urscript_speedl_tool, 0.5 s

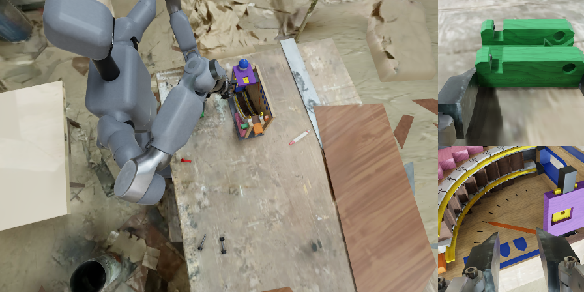R 63 753 453, 39 86 33, -21 -27 94, 31. L -122 1079 514, 7 39 -92, -100 1 -7, 70. Camera 1088, 1 96 26, 100 -1 0

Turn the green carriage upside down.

speedl(in_tool([0.000, 0.000, 0.000, 0.00, 0.00, 0.00]), a=5) # right
rq_move(166) # right
speedl(in_tool([-0.002, 0.002, 0.002, 0.00, 0.00, 0.00]), a=5) # left
rq_move(155) # left
